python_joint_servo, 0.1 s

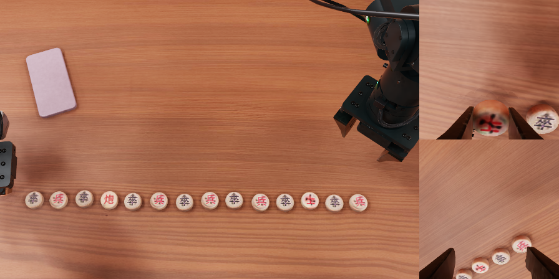R joints 9 100 69 -60 -2 46, 299 -202 84, -2 2 -100, -62 -78 -1, 57. L joints 21 93 48 -42 0 15, 244 344 34, 6 2 -100, 11 -99 -1, 23. Camera -7 20 707, 44 1 -90, 1 -100 0
right.servo_j([0.150, 1.739, 1.208, -1.053, -0.029, 0.800])
right.gripper.move(0.057)
left.servo_j([0.363, 1.617, 0.835, -0.734, 0.007, 0.270])
left.gripper.move(0.023)

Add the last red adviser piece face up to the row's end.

right.servo_j([0.155, 1.762, 1.241, -1.057, -0.009, 0.779])
right.gripper.move(0.058)
left.servo_j([0.350, 1.662, 0.819, -0.735, -0.008, 0.256])
left.gripper.move(0.000)
